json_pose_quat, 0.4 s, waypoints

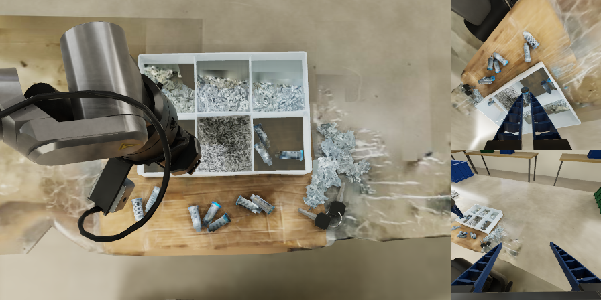R 241 -413 239, 75 31 -59, 39 -92 0, 101. L 318 71 69, -7 -16 -99, 55 82 -17, 12. Camera 190 -2 893, 15 0 -99, 2 -100 0
{"right": {"position": [0.241, -0.413, 0.239], "rotation": [0.090, -0.873, -0.177, -0.445], "gripper": 0.101}, "left": {"position": [0.318, 0.071, 0.069], "rotation": [0.009, -0.287, -0.954, 0.086], "gripper": 0.012}}

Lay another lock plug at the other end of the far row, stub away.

{"left": {"position": [0.342, 0.068, 0.060], "rotation": [0.000, -0.147, -0.978, 0.148], "gripper": 0.000}}
